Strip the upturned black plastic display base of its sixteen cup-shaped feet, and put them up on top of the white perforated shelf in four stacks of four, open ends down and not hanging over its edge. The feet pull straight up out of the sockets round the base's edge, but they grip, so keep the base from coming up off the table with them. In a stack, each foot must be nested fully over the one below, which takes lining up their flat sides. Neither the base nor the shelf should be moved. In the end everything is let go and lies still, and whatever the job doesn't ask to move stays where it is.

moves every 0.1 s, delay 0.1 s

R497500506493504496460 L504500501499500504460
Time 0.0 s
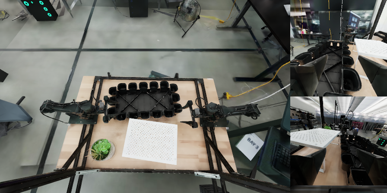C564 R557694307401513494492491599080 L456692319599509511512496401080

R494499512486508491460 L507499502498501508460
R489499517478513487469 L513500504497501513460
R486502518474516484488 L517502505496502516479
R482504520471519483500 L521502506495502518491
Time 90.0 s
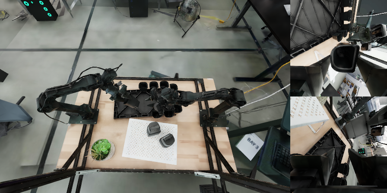C564 R504683325412546510466424555036 L477674327578554469555417494062

R527458476526478530500 L537477486495511474490
R525464478524480528500 L532479487496510477490
R524467479523482526500 L528481489496509479490
R520474483519486521500 L522485491497508483490
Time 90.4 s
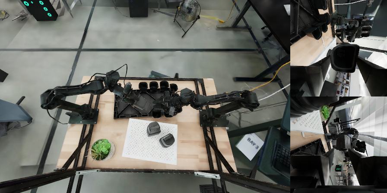C564 R513667315401509491489402516036 L491666321586522454523403496062

R516479487516488518500 L518487492497507486490
R508489493508494510500 L510494496499504493490
R503497498502498504500 L503498499
hold
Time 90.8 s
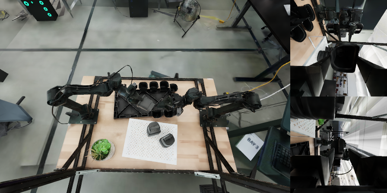C564 R518660311403493477508400498036 L497662318585507447507400499062

hold
hold
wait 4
R494499498
R487499495501499500500
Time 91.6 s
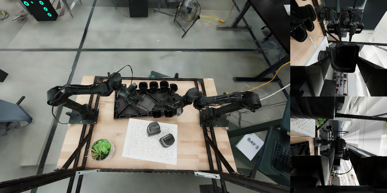C564 R518660311403492477508400498036 L497662318585507447507400499062

R480499494
R476499493502499501500
R481499494
R487499496
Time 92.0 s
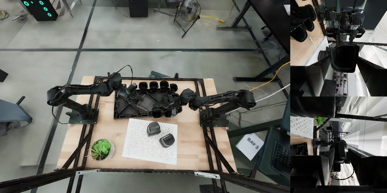C564 R509660308403492476509400496036 L497662318585507447507400499062

R494499498500499501464
R497499500500499501464
R499499500500500500477
R499500500500501500490
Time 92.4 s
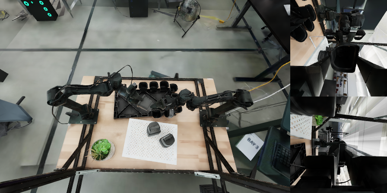C564 R508660308404492475509401496011 L497662318585507447507400499062

R499500500500500500490 L501499499500500499519
R500500501500500500490 L500500500500500500519
R501500500 L497500501500500500515
R502500499 L495501503
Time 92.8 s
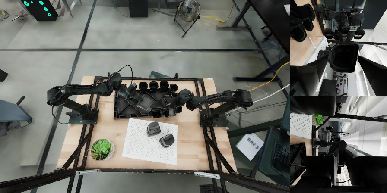C564 R507660308403492475509400496011 L497662318584507447507400498078

R504500497 L490499506
R506500496 L485499508
R509491492493501494490 L490507513505498504500
R511481489486502489490 L498515518510495509500
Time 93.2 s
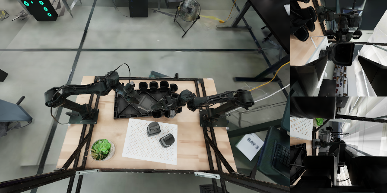C564 R509659307403493475508400497011 L493662321585507447507400498079

R515471483479504483490 L507523523517493514460
R518466480476505480490 L512527526521491517460
R521464475473505476490 L515532529524492521469
R522465474471506474490 L517535532526492524488
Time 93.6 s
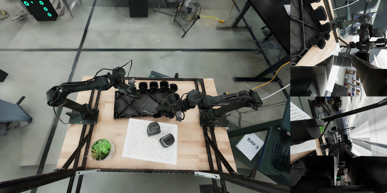C564 R515648299402509481486405526011 L496671330585536461527407475044

R523470470470507473490 L519536533527493526500
R523475468470507472490 L520536534528493527500
R521488465470507470490 L520535534528494528500
R521498463471508468490 L519534533528495528500
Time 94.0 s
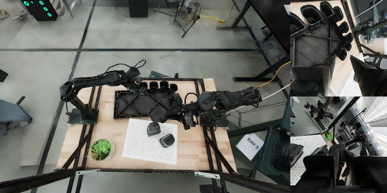C564 R523636287409536482461434565011 L504686343567573489559439447037

R517510464474508469490 L517531531526495526500
R514517465477508470490 L515528529525495524500
R509521472482507474490 L512522523521496520500
R508522476486506477490 L509519519518497517500
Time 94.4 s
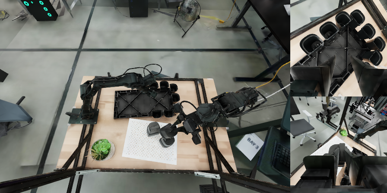C564 R529640273426562474453480586011 L511698354538590523575484436037

R504513487492503488490 L505510510510499509500
R502504496497501496490 L502504503503500502500
hold
hold
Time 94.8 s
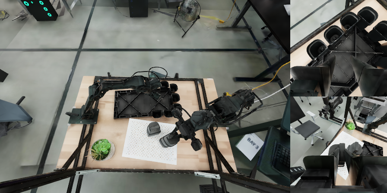C564 R530645268435569470455496589011 L513702357528590534576501436037

hold
hold
R500503500
R500506499
R499514499
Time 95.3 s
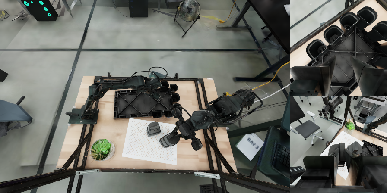C564 R530646268434569470455496589011 L513702357528590534576500436037

R499518500
R499524500
R498527500
R498526500
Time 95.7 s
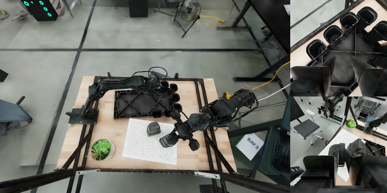C564 R530655268434569470455496589011 L513702357528590534576500436037

R498525501
R499517501
R500511500
R500504500500500500526
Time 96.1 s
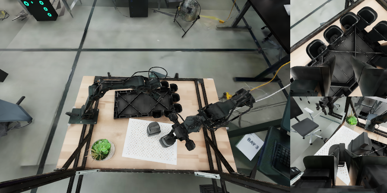C564 R530662268434569471456496590011 L513702357528590534576500436037

R500502500500500500526
R500500500500500500521
hold
hold
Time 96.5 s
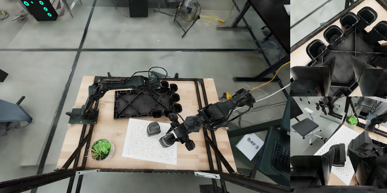C564 R530662268434569471456496590036 L513702357528590534576500436037

hold
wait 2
R502494501500500500540 L500501500
R505488503500500500540 L499502500
R509477505500500501531 L498504500
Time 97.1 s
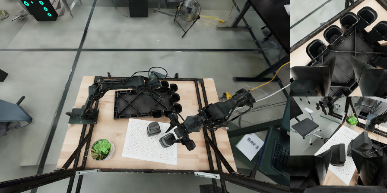C564 R530661269434569471456496590059 L513702357528590534576500436037

R511471506500500501512 L498505500501500499500
R510480518501501498500 L499505499
R508492530502503496500 L499507499
R506505544502504494500 L498507499500500499500
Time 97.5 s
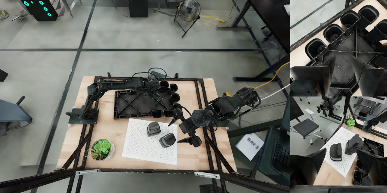C564 R534653274435570472457496590080 L512704357529589535576500436037

R505512551502505493500 L497507498501500498500
R504521559503506491500 L498506499
R504526562503506490500 L499508499501501499500
R503529565503507490500 L499508499
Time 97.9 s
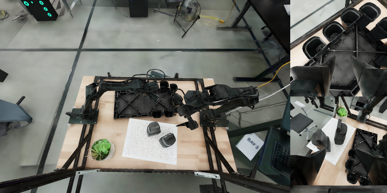C564 R537658295441578479463498593080 L511707356531588536576499435037

R502531565503507491500 L498507499500500498500
R501533564502507491500 L498507499
R501535564502507490500 L499507499
R501535563502507490500 L500508499
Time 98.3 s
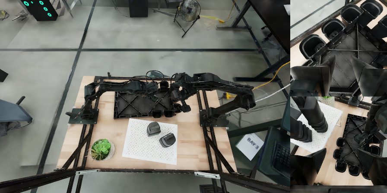C564 R539671321450586486473500596080 L510710356533588536576498435037

R501536563502507490500 L500507500
R499536563502507491500 L501507500
R498537563502507491500 L502507500
R497538562503507491500 L503507501500500501500
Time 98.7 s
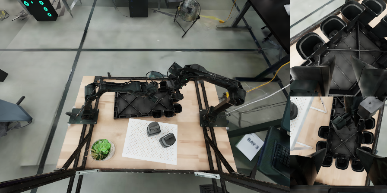C564 R541685347462592492483501599080 L510712356533587536576498435037

R497538561503506491500 L503506502499500502500
R496536556503505491500 L505504502499500502500
R495534552502505492500 L504503502499500503500
R495528542502504494500 L504503501499499503500
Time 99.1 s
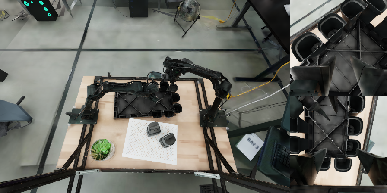C564 R540700370473596497491500600080 L512715357531588535576499435037

R496523535502503495500 L504502501
R498512519502501497500 L502502501
R499504506
hold
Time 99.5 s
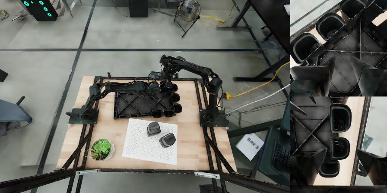C564 R540708381479598500494499600080 L513716357528589535577501436037

hold
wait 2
R501504499 L500504500
R500509499 L500508500
R500516500 L501515499
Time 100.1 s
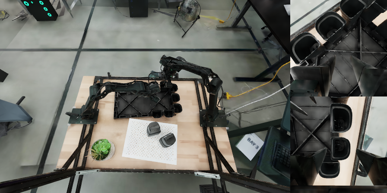C564 R540709381479598500494499600080 L513717357528589535577501436037

R500519501 L501522500
R500518500 L501527500
R499513500 L501528500
R500507500500500500467 L501524500499500500500
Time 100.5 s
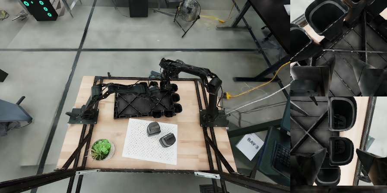C564 R540716381479598500494498600080 L513726357528589535577501436037

R501504500500500500467 L501521500
R500501500500500500478 L501515500
R500501500500500500486 L501512499
R499501500500500500486 L499510499500500501500
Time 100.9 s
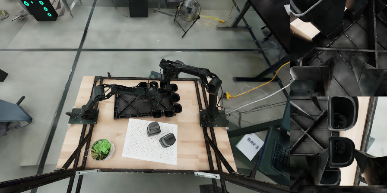C564 R540717381479598500494498600062 L513733357528590534577500436037

R500501500500500500486 L497509499499501502500
R500499500 L495510497499501503500
R499499500 L492514496498500505500
R498495501 L492514497498500504500
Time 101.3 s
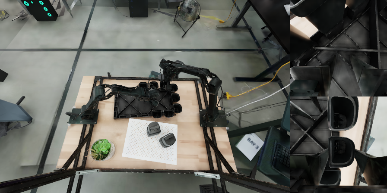C564 R540717381479598500494498600062 L513734357528590534577501436037

R499492501 L494512497499500503500
R500486500 L494511498499500503500
R500481500 L495510497499500503500
R500474500 L496507498
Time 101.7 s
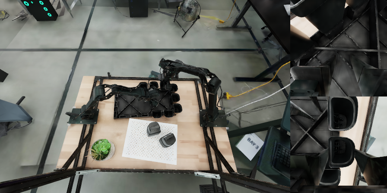C564 R540715381480598500494499600062 L513734357528590534577501436036

R500470500 L497506499499501502500
R500470500 L501497500500500499500
R501470499 L505487502501500497500
R500469494505498502490 L503477501
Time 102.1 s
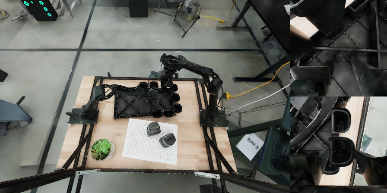C564 R540702381479598500494498600062 L512734357528590534577501436036

R498470488511495504490 L501467500
R495472481518492506490 L500461498495498491500
R494475477522491507490 L498463495490497483500
R491477472525491509490 L498462493485496474500
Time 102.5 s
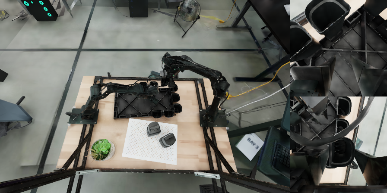C564 R538692375473595515486480597062 L512723357533589531577493437036

R490477469527490511490 L498462491482496469500
R489479466529489512490 L496462491480496465500
R488479465530489513490 L496462489478496463500
R488481463529489513490 L495463489478497462500
